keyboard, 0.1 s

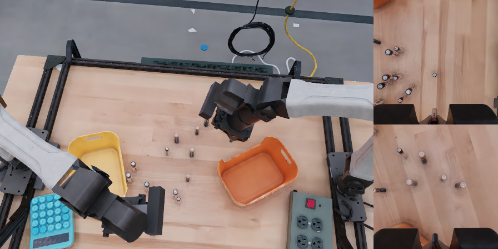R 149 860 384, -35 93 13, 36 0 93, 7. L -129 831 145, 36 93 -4, -4 -3 -100, 7. Camera 967, 2 90 44, 100 -2 0

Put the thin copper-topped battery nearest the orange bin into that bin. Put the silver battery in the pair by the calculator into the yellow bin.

R> d7 r1 s5 e2 x7 L> a7 r2 w8 q1 x7
